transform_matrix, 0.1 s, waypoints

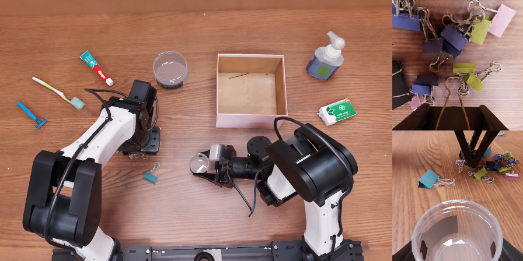R 235 21 31, 17 94 -30, 98 -18 -1, 50. L 281 173 38, -3 0 -100, -5 -100 0, 39. Camera 25 32 908, 33 0 -94, -3 -100 -1
right matrix: 0.066 0.984 0.166 0.235 0.295 -0.178 0.939 0.021 0.953 -0.013 -0.302 0.031; gripper: 0.050
left matrix: 0.998 -0.054 -0.027 0.281 -0.054 -0.999 0.001 0.173 -0.027 0.001 -1.000 0.038; gripper: 0.039

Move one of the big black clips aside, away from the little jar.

right matrix: 0.067 0.984 0.167 0.235 0.293 -0.180 0.939 0.021 0.954 -0.014 -0.300 0.031; gripper: 0.045
left matrix: 0.998 -0.059 -0.022 0.294 -0.059 -0.998 0.000 0.170 -0.022 0.002 -1.000 0.055; gripper: 0.033
